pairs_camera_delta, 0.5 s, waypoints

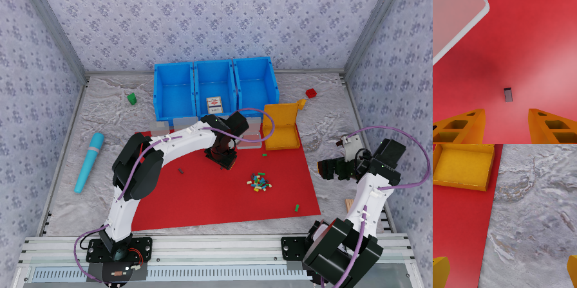R 383 55 908, -15 -18 97, 97 -20 12, 94. L 20 59 1003, 8 40 91, 83 48 -29, 35. Camera 950, -1 -50 -86

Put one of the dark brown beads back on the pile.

R: position x=+0 y=+0 z=+0 rotation rx=+0.0 ry=+0.0 rz=+0.0 grip=-1 | L: position x=-7 y=+24 z=+27 rotation rx=-0.8 ry=-3.7 rz=-5.1 grip=+1
